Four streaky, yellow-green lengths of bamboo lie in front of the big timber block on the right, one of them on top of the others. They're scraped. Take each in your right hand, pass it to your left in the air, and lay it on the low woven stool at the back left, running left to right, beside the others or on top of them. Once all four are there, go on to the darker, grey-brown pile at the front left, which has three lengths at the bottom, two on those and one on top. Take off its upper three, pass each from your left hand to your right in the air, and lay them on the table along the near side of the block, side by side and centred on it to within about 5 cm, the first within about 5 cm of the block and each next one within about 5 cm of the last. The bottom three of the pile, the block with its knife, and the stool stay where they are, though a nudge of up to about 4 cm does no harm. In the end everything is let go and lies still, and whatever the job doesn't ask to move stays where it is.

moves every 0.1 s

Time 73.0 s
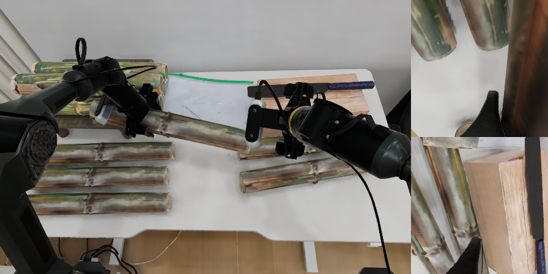C561 R531640334503582557517444581087 L460673352527596504527488596067

R447505492507513495500 L568461508508506497490
R446509494511511496500 L568461504508505496490
R444509494515510497500 L567461500507505495490
R453506494515508499500 L557464499507504495490
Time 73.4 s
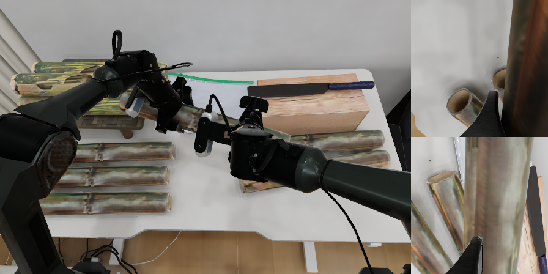C561 R510644331509576565523435573087 L482665350530595506534484592067

R463503494514507499500 L547467499506503496490
R482499497509505499500 L528474503505500497490
R497497501506504497500 L513479507505499497490
R506496503503503496500 L504482509505498498490
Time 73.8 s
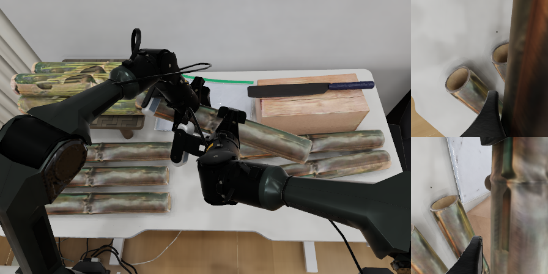C561 R501645329509571570526430567087 L491662346531595505538483591067

R508496503502503496500 L502483511505498498490
R508497503502503496500 L502483511505498497490
R508497503502502496500 L503483510505498497490
R506498502502502497500 L502484509504498497490
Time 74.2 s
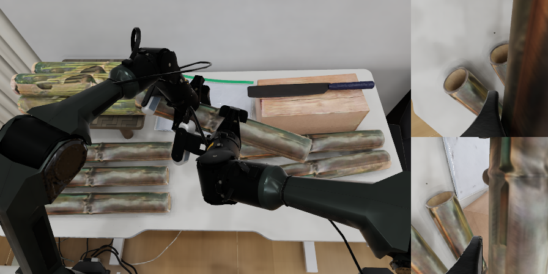C561 R502645330511570571526429566087 L491661347531595506537482591067

R504498502 L502486507504498498490
R502499501 L501490506503498498490
L500495503
L500499502
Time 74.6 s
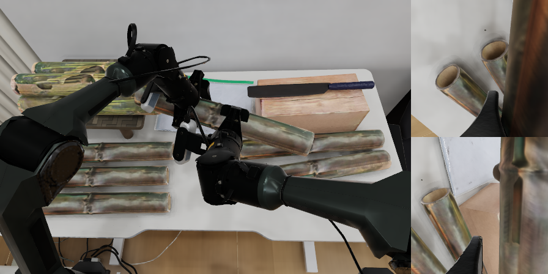C561 R503644330513569571526428565087 L492658349532594509536479591067

hold
hold
hold
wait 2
R504508511500501499500
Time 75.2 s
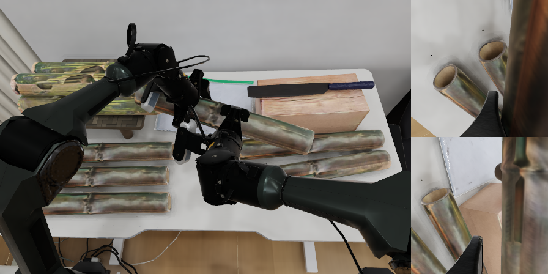C561 R503645331513569571526428565087 L492658349533594510535478591067

R508516523500503499500
R510523529
R508525530
R503520522
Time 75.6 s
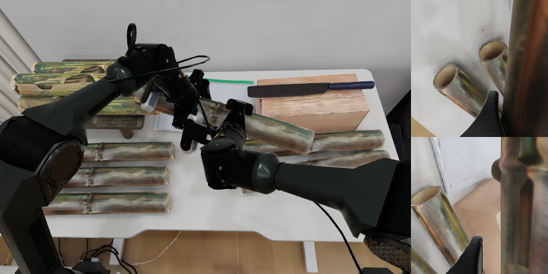C561 R507651339517568571527428564087 L492658349533594510535478591067

R501515516
R499509509
R498505506
R498503503499499502487
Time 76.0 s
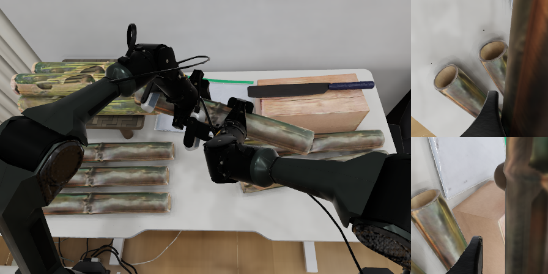C561 R507654342516569571526428564085 L492658349533594509535479591067

R498501502499499502487
R498500501499499501463
R498500500500499501469
R498500499499499501477
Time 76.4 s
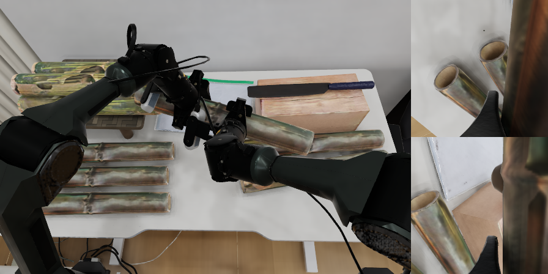C561 R507654342516569571527428564068 L491658349533594509535479591067

R498500499499499501477
R499500499500499501477
hold
L500499500500500500526
L500498500500500500526
L495485499500501500520
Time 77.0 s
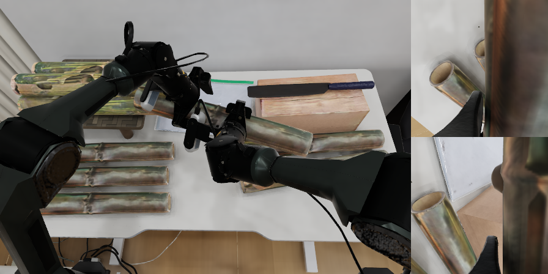C561 R507656342515570570526429565068 L492655350534593511534477591090

R500495501 L489479496
R513497499497499499490 L475464486499501503500
R526500496492497497490 L463454476499500504500
R546503489486493497490 L449469458499498505500
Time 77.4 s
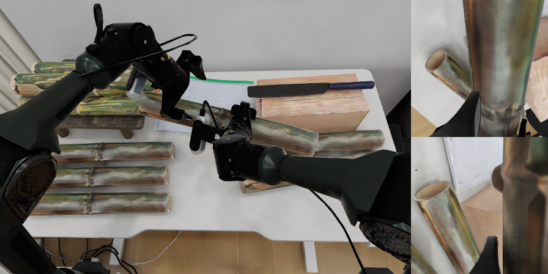C561 R512658340515574566522433570068 L487639347537591516532471590092

R560504483483491497490 L440489443499498507500
R564505477484489500490 L438507433499497509500
R561506473485488502490 L440512433501498509500
R557510473489487504490 L443512433502498508500
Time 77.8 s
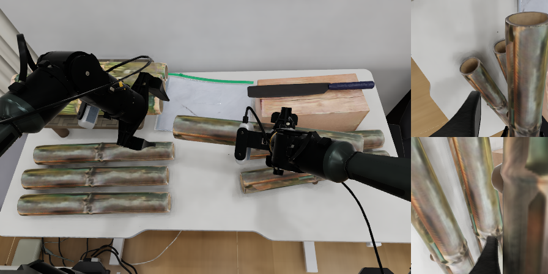C561 R535661331511585551513447584068 L468634327532592521528470591092

R553513475492486506490 L445513434503498508500
R554520479496486505490 L455514444502499507500
R556525484498487503490 L465515455501500507500
R556533487500488501490 L478514473499501506500
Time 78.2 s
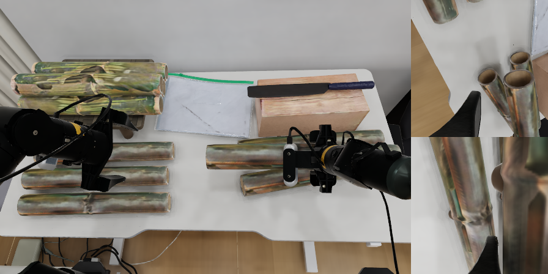C561 R556669321503590544502456590068 L455634310529591528525465590092

R556538490500489500490 L487514486497502505500
R549545487498490502490 L491513493496502505500
R544552483496489503490 L493513495496502505500
R531553476495489508490 L494513495495502505500
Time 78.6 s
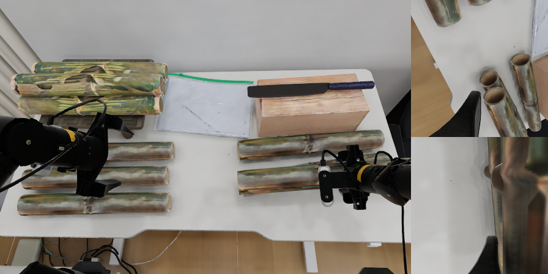C561 R574684314499592539494461592068 L454634309529591529525464590092

R521550471496490512490 L494514495495502505500
R507547479498494514490 L495512496496502504500
R497545487501496512490 L496509496496502503500
R495538496502498507490 L498505497497501502500
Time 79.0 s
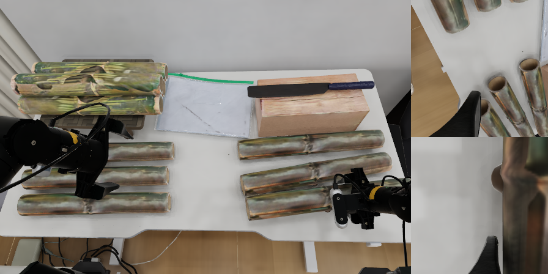C561 R578700306484593533491466593068 L452637308526593526527467590092

R499531501503500503490 L499503498
R502518503503502501490
R502508505503502500490
R501502505503502500490
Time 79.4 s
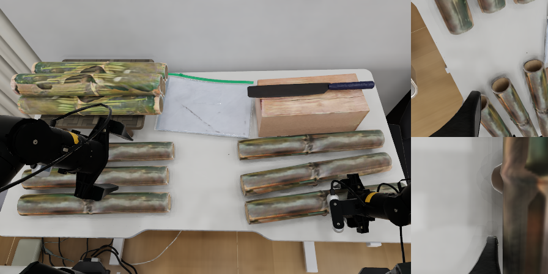C561 R578706306484593534491464593068 L452637308525594525528469591092

R500500503
R499501503
R498501502
R499500502
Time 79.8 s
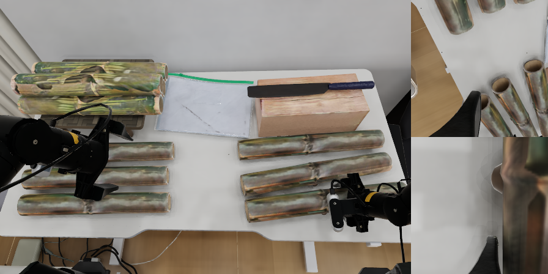C561 R578706307484592535492463593068 L452637308525594525528469591092

hold
hold
hold
hold
R498508500
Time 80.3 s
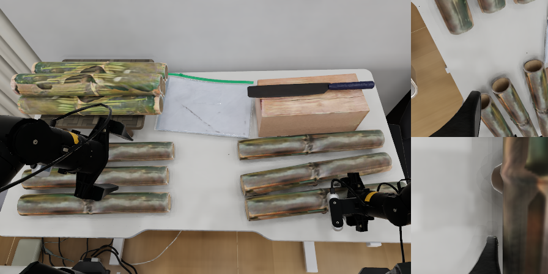C561 R578706307484592536493463592068 L452637308525594525528469591092

R496515499
R497515499
R499511501
R500507502
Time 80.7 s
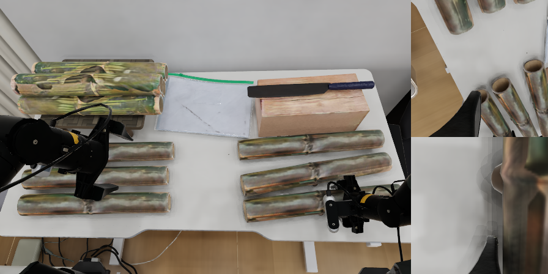C561 R577710307484592536493462592068 L452637308525594525528469591092

R500505501
R499506499
R499506499
R499506499499501501520
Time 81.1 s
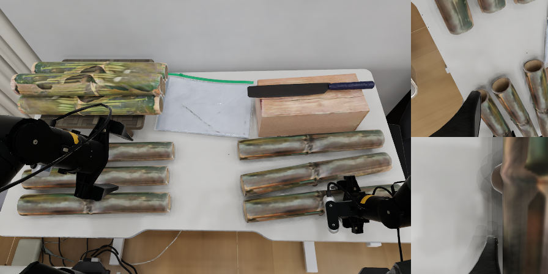C561 R577711307484591537493462592070 L452637308525594525528469591092

R499506499499501501520
R499506498498501501516
R500504495
R500504493496500500500
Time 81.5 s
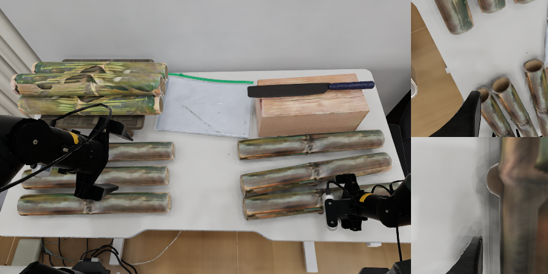C561 R577711309483591539494460591087 L452637308525594525528469591092

R500504493497500499500
R500503494
R500502495
R501500496
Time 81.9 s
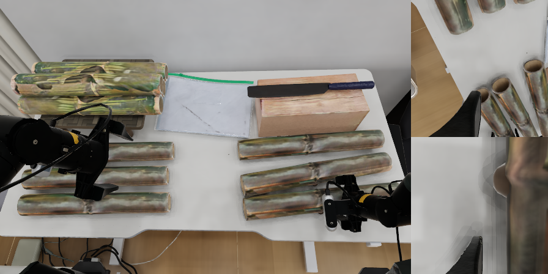C561 R577712308484591538495461592087 L452637308525594525528469591092

R502489493
R503479491499499501500
R503462487
R501452484501499501500
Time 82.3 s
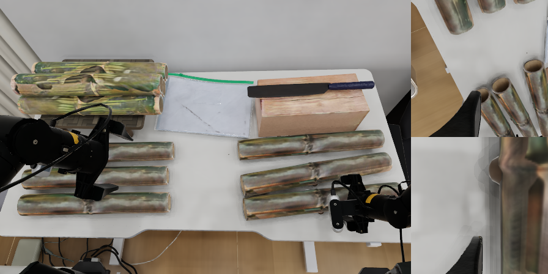C561 R579704306484591537494462592087 L452637308525594525528469591092

R497450483501500500500
R494453484502501499500
R495463487501502498500
R497473489501502498500
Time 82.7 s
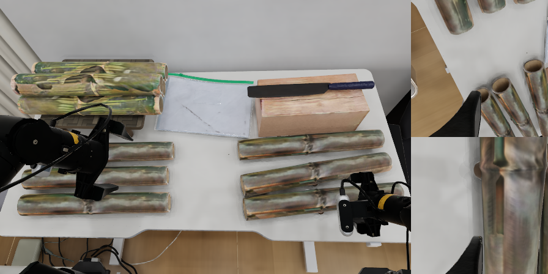C561 R578690302486591539494460591087 L452637308525594525528469591092

R498485493
R498493495
R498497497
R498498498
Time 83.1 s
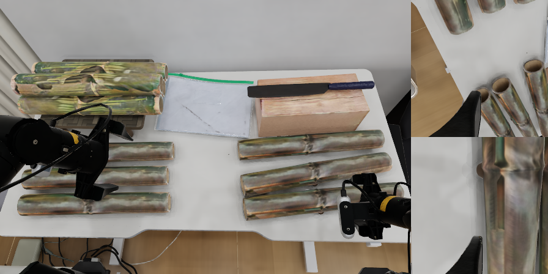C561 R578687300488591539495460592087 L452637308525594525528469591092

R498498499
R498498499
R499499500
R499499500
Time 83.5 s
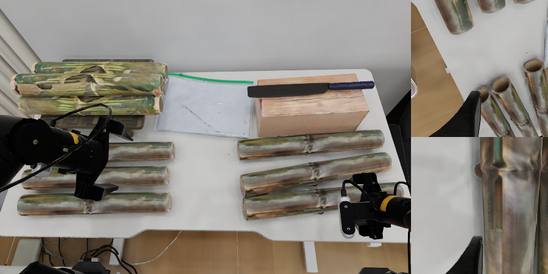C561 R578687301488591539495460591087 L452637308525594525528469591092

hold
hold
hold
hold
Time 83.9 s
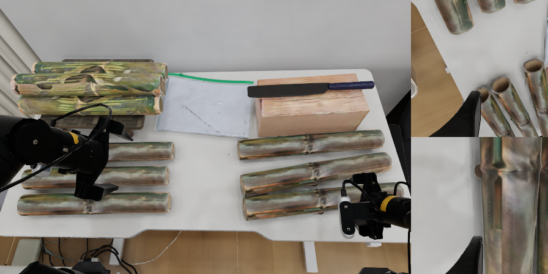C561 R577687300487591539495460591087 L452637308525594525528469591092

hold
hold
hold
hold
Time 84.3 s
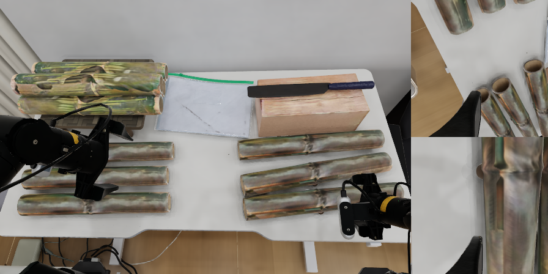C561 R577687300487591539495460591087 L452637308525594525528469591092

hold
hold
hold
hold
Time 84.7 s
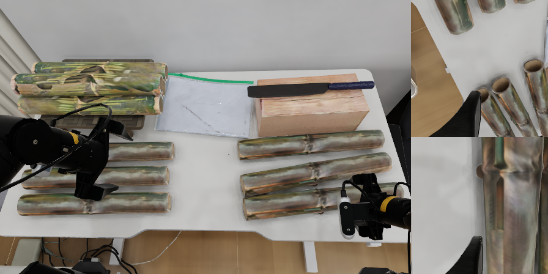C561 R577687300487591539495460592087 L452637308525594525528469591092

hold
hold
hold
hold
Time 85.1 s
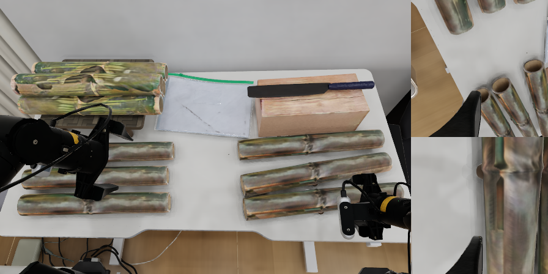C561 R577687300487591539495460592087 L452637308525594525528469591092

done
